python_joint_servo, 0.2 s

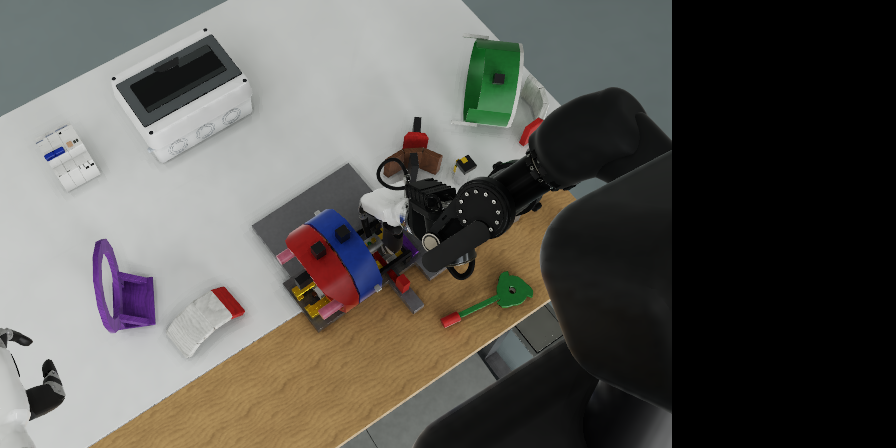R joints 86 2 -43 73 -9 -32 -33, 410 -62 57, -13 66 -74, 99 7 -11, 22, tips -110 116 151, -124 163 166, -106 114 121, -122 112 104, -143 110 95. L joints -19 80 -31 -99 67 33 -4, 416 408 291, 46 -64 -61, 88 24 42, 26, tips 48 113 187, 51 175 197, 52 125 145, 71 130 131, 93 133 126. Camera 27 244 1173, 36 -22 -91, -52 -85 0
right.servo_j([1.493, 0.034, -0.749, 1.281, -0.160, -0.561, -0.579])
right.gripper.move(0.022)
right.move_thumb(-0.110, 0.116, 0.151)
right.move_index(-0.124, 0.163, 0.166)
right.move_middle(-0.106, 0.114, 0.121)
right.move_ring(-0.122, 0.112, 0.104)
right.move_little(-0.143, 0.110, 0.095)
left.servo_j([-0.338, 1.395, -0.536, -1.721, 1.166, 0.578, -0.061])
left.gripper.move(0.026)
left.move_thumb(0.048, 0.113, 0.187)
left.move_index(0.051, 0.175, 0.197)
left.move_middle(0.052, 0.125, 0.145)
left.move_ring(0.071, 0.130, 0.131)
left.move_little(0.093, 0.133, 0.126)

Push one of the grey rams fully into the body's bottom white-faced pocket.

right.servo_j([1.492, 0.033, -0.749, 1.283, -0.161, -0.561, -0.578])
right.gripper.move(0.000)
left.gripper.move(0.030)
